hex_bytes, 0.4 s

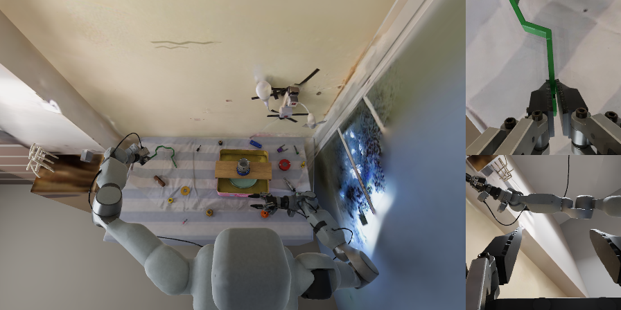R 74 1104 276, -98 -20 0, 11 -53 -84, 66. L -531 1253 578, 14 92 37, 62 21 -76, 5. Camera 1293, -1 90 43, 100 1 0

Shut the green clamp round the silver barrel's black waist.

800800800800800800540AF69D2497802984764FFF
